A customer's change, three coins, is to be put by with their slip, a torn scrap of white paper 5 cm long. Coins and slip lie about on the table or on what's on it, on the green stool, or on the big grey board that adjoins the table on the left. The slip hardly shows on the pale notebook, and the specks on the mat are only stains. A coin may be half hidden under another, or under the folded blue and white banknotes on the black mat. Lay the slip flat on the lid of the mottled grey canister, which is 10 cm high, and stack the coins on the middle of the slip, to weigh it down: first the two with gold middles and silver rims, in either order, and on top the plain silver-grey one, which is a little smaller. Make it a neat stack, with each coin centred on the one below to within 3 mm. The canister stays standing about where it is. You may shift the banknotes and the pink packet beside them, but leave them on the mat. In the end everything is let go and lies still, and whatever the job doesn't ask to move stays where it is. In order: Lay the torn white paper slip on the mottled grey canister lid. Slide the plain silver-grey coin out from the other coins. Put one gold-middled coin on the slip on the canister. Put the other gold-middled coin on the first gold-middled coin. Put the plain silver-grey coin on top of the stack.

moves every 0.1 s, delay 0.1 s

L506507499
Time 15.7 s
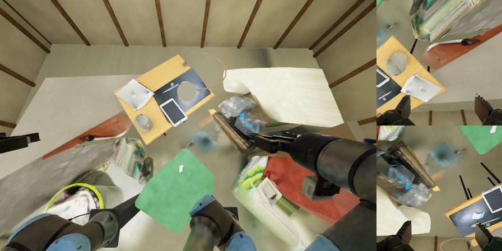C571 R564595275499588547400500498088 L383594274500588547400499502088

L512514498498501500500
L529534494496502500495
L540549492495502501495
L550560490494502501492
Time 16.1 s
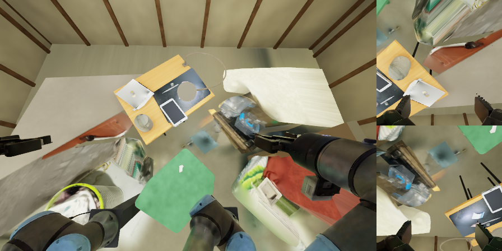C571 R564595275499588547400500498088 L389602272501590544400499503085

L549559491494502501500
L549558490494503500493
L549559490494503500500
L549559490494503500492
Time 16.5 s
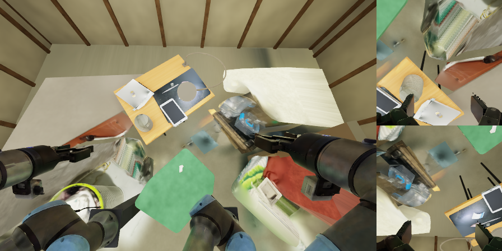C571 R564595275499588547400500498088 L407623269501593537400499506077

L550560490494502501500
L550560490494502501493
L550559490494502501500
L549560490493503501493
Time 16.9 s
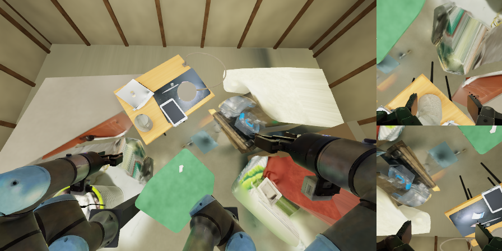C571 R564595275499588547400500498088 L425645265501595530400498509070

L549560490493503501500
L549560490494503501493
L549559490494502500500
L549559489494502500493
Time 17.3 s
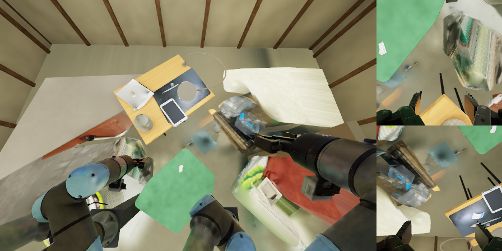C571 R564595275499588547400500498088 L443666261501597522401498513062

L549560489493502500500
L549560489494503501493
L549560490494503501500
L550558490494503501493
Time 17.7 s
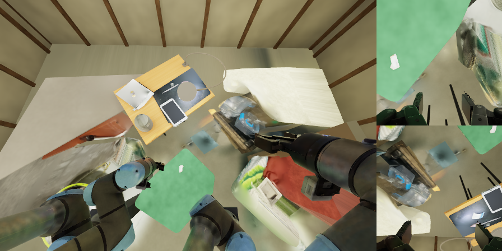C571 R564595275499588547400500498088 L460688257501599514401499516055

L550559490493502501500
L550559490493502500493
L550559490494502500500
L548561490494503500493
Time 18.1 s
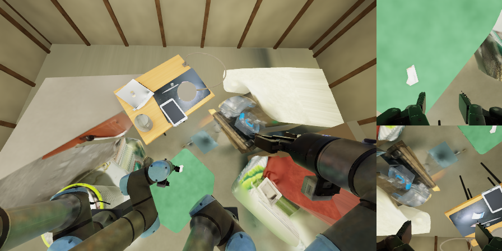C571 R564595275499588547400500498088 L478709253500600506402499519048

L546562491494503501500
L531552494496502501500
L518540497
L505524499
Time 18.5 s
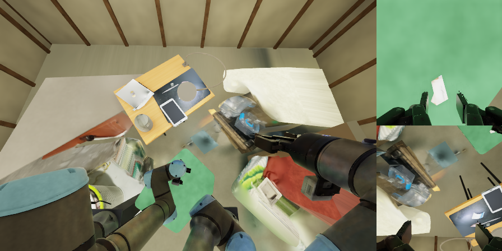C571 R564595275499588547400500498088 L492728250500600500402500522042

L503517500
L501507500
L501503500
hold
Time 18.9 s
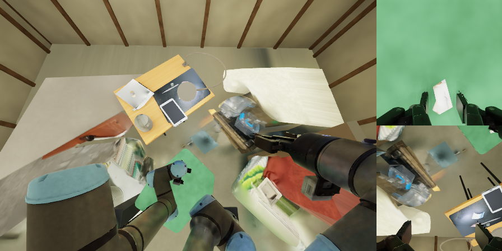C571 R564595275499588547400500498088 L492736250499600500402499522042

hold
L501500500
L500501500
L499502500500499499500
L498503500
L498503499
L498504500
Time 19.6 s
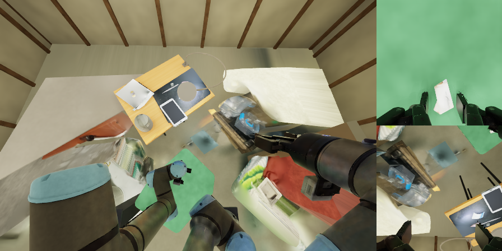C571 R564595275499588547400500498088 L493736250500600500402500521042

L498504500
L498503500
L499502500
hold
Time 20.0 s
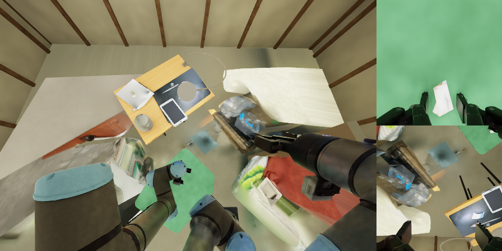C571 R564595275499588547400500498088 L493737250500600500402500521042

hold
L499501500
L499502500
L499502500
L500502500
hold
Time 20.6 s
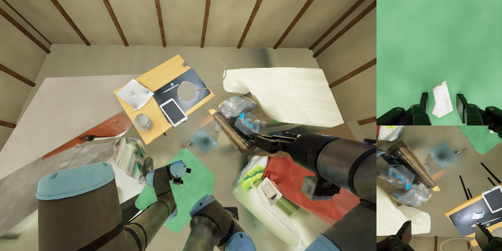C571 R564595275499588547400500498088 L492738250500600500402500521042

L500501500
L500501500
hold
L500502500
hold
L500500500
hold
L500499500
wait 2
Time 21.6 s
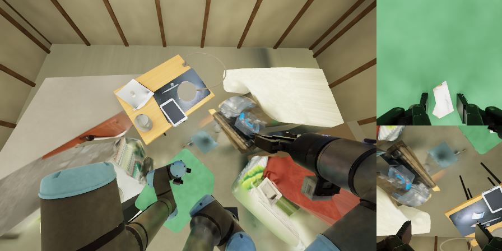C571 R564595275499588547400500498088 L492738250500600500402500521042

L500498500
L500498500500500500460
L500498500500500500460
L500500500500500500460
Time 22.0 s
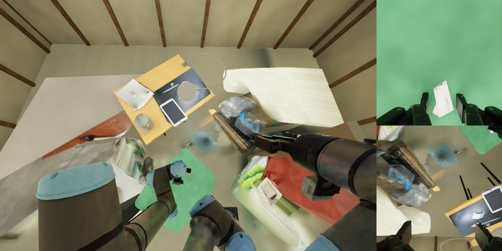C571 R564595275499588547400500498088 L492738250500600500402500521034

L500500500500500500473
L500500500500500500473
L500500500500500500473
hold
L500495500
L500490500
L492471508
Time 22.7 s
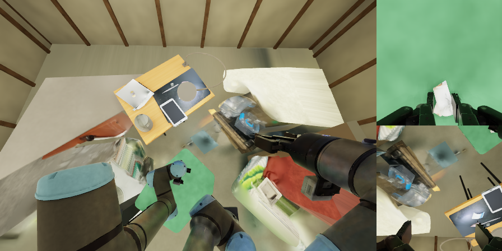C571 R564595275499588547400500498088 L493737250500600500402500521027

L485456516
L476444527
L473443530
L470443533
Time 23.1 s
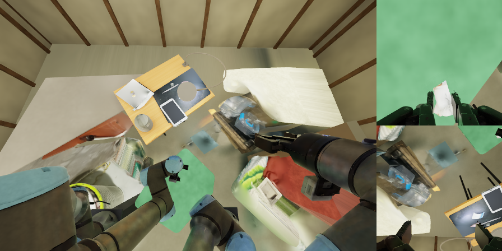C571 R564595275499588547400500498088 L487721256500600500402500521027

L471442533
L472442534
L472442534
L471442534
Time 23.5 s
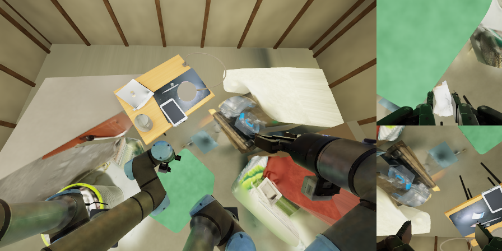C571 R564595275499588547400500498088 L477703267500600500402500521027

L471442534
L469443535
L468446537
L464452541
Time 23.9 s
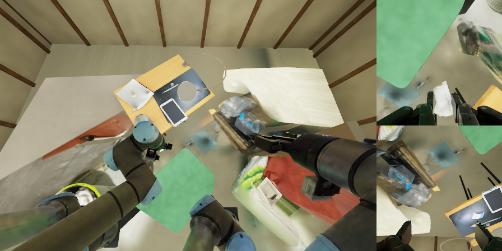C571 R564595275499588547400500498088 L465680281500600500402500521027

L462457544
L458469549
L456478552
L453492554
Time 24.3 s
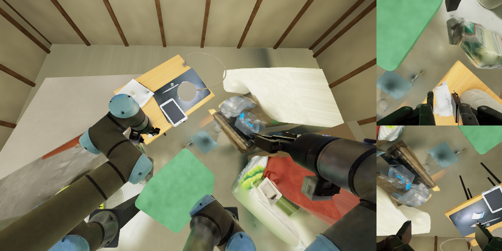C571 R564595275499588547400500498088 L451666297500600500402500521027

L452499554
L464512540
L477520526
L493520509
